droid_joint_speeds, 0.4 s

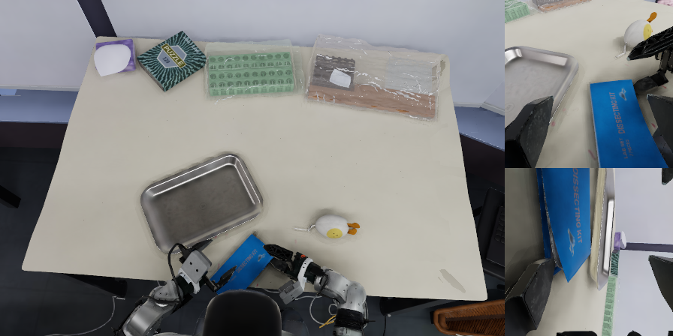R joints -8 -16 -10 3 -66 -73 21, 239 -42 49, 41 88 -26, 17 21 96, 81. L joints 14 48 4 -58 -46 41 -10, 217 76 116, 66 -65 -36, -70 -72 1, 81. Camera 20 -10 1072, 41 2 -91, 5 -100 0

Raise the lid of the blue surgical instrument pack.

[0.00, 0.00, 0.01, -0.02, 0.05, 0.02, 0.05, 0.00, 0.00, 0.00, 0.00, 0.00, 0.00, 0.00, 0.00, 0.00]
